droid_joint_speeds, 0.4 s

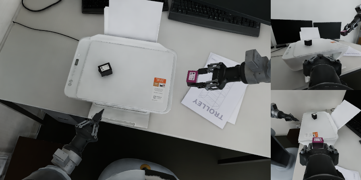R joints 54 48 -119 98 79 6 -41, 446 -80 225, 0 74 -67, 100 -4 -4, 46. L joints 141 -69 -42 -131 -17 -18 8, 274 221 160, 93 -29 -22, -30 -95 -2, 0. Camera 86 53 994, 33 8 -94, 22 -98 0

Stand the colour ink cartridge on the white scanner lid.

[-0.29, 0.07, 0.22, -0.03, 0.04, 0.20, 0.13, 0.70, -0.18, -0.13, 0.26, 0.25, 0.21, -0.27, -0.16, 1.00]
